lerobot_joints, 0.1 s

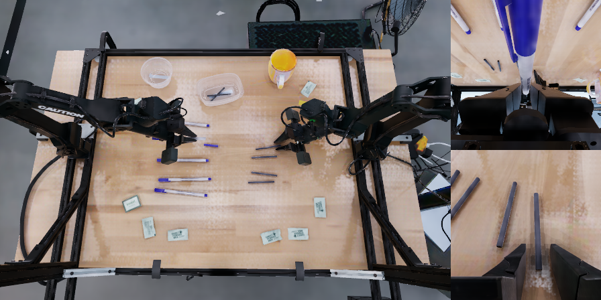R joints -16 83 7 33 -21 -17, 21 -181 10, -14 76 -64, 98 17 -1, 20. L joints 3 78 38 0 3 2, 6 86 114, -1 -76 -65, 100 -1 0, 8. Camera -309 -17 972, 31 1 -95, 1 -100 -1
{"right_j1.pos": -16.1, "right_j2.pos": 82.8, "right_j3.pos": 7.0, "right_j4.pos": 33.3, "right_j5.pos": -21.0, "right_j6.pos": -17.1, "right_grip.pos": 25, "left_j1.pos": 3.3, "left_j2.pos": 78.4, "left_j3.pos": 37.6, "left_j4.pos": -0.1, "left_j5.pos": 2.5, "left_j6.pos": 2.1, "left_grip.pos": 10}

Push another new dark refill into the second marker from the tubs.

{"right_j1.pos": -15.9, "right_j2.pos": 84.5, "right_j3.pos": 6.8, "right_j4.pos": 34.7, "right_j5.pos": -20.6, "right_j6.pos": -17.0, "right_grip.pos": 26, "left_j1.pos": 3.3, "left_j2.pos": 78.4, "left_j3.pos": 37.6, "left_j4.pos": -0.1, "left_j5.pos": 2.5, "left_j6.pos": 2.1, "left_grip.pos": 0}
